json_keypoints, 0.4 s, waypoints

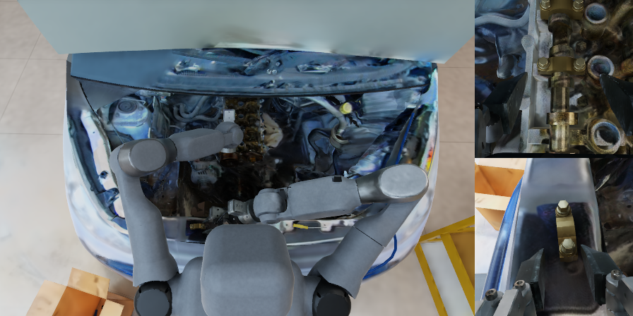R 227 127 942, -5 70 -71, 100 6 0, 35. L 678 47 892, 61 0 -79, 0 -100 0, 65. Camera -32 22 1986, 46 0 -89, 1 -100 1
{"right": {"points": [232.8, 43.5, 1027.8, 199.7, 125.6, 942.3, 254.6, 129.2, 942.2]}, "left": {"points": [604.3, 47.7, 987.1, 678.0, 4.7, 892.5, 677.9, 90.0, 892.1]}}

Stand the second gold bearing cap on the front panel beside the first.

{"right": {"points": [246.4, -10.1, 1084.0, 216.2, 74.7, 999.2, 276.4, 74.9, 999.3]}, "left": {"points": [614.6, 47.1, 968.0, 688.2, 3.9, 873.3, 688.1, 90.1, 873.1]}}
